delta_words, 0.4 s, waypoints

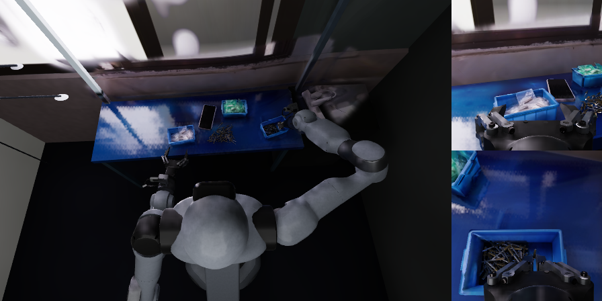R 309 1172 627, -16 90 40, 93 1 36, 6. L -242 1095 445, 13 25 96, 99 1 -13, 90. Camera 1201, 0 93 37, 100 0 0

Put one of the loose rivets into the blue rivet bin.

R right 1 up 2 away 2 tipaway 0 close 6
